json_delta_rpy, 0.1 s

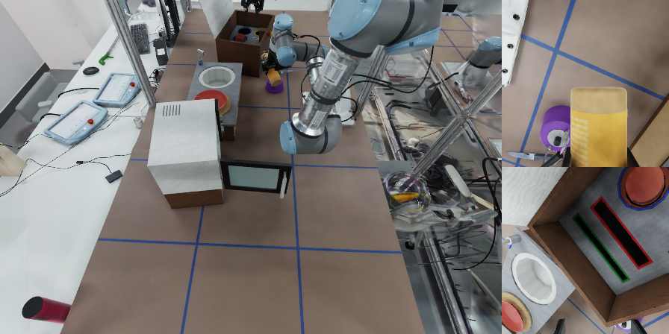R 436 -390 319, 13 49 -86, -75 -52 -41, 71. L 318 -50 207, 10 -31 -95, 92 39 -3, 55. Camera 380 1125 1014, 2 -57 -82, -100 -4 0

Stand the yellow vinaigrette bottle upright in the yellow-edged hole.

{"right": {"position": {"x": -11.6, "y": 18.9, "z": 14.2}, "rotation": {"roll": 3.9, "pitch": -2.3, "yaw": 3.4}, "grip": 0.78}, "left": {"position": {"x": 7.6, "y": -14.5, "z": 17.5}, "rotation": {"roll": -2.2, "pitch": -1.5, "yaw": -3.6}, "grip": 0.17}}
